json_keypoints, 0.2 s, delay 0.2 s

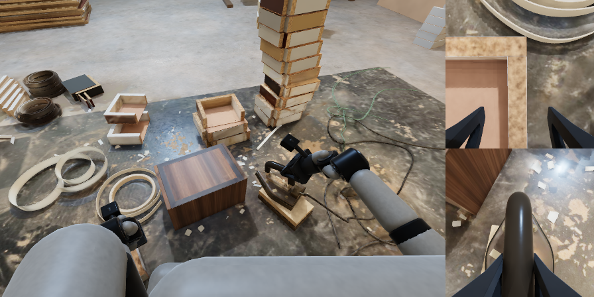R 520 -147 155, 39 47 -79, 76 -65 -1, 25. L 324 351 65, 32 21 -92, 53 -85 0, 59. Base. Camera 65 61 741, 69 0 -72, 0 -100 -1
{"right": {"points": [473.2, -203.3, 250.2, 502.7, -132.7, 155.0, 537.0, -161.7, 154.7]}, "left": {"points": [285.4, 325.9, 175.7, 345.1, 317.3, 64.8, 303.4, 383.8, 65.0]}, "base": [0.0, 0.0, 0.000]}

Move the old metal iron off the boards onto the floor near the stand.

{"right": {"points": [482.9, -197.3, 270.4, 527.7, -133.0, 178.9, 543.1, -145.7, 179.7]}, "left": {"points": [289.4, 331.8, 220.6, 359.1, 327.0, 115.2, 318.9, 396.0, 115.7]}}
